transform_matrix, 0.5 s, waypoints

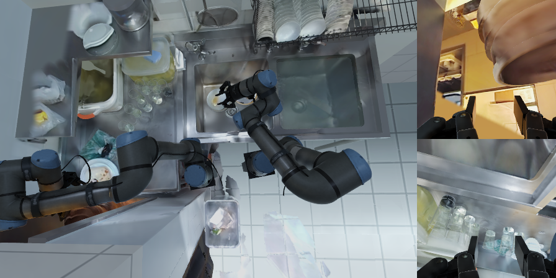R 367 -20 639, 12 70 -70, -98 -2 -18, 42. L -53 746 840, -68 43 -59, -55 -83 3, 44. Camera -7 1 1660, 17 7 -98, -19 -98 -10
right matrix: 0.140 -0.983 0.119 0.367 -0.710 -0.015 0.704 -0.020 -0.691 -0.183 -0.700 0.639; gripper: 0.042
left matrix: 0.479 -0.552 -0.682 -0.053 -0.351 -0.833 0.428 0.746 -0.805 0.034 -0.592 0.840; gripper: 0.044

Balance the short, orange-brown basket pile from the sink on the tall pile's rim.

right matrix: 0.140 -0.983 0.120 0.367 -0.710 -0.015 0.705 -0.020 -0.691 -0.183 -0.700 0.639; gripper: 0.043
left matrix: 0.639 -0.563 -0.525 0.060 -0.319 -0.814 0.485 0.661 -0.700 -0.142 -0.700 0.817; gripper: 0.043
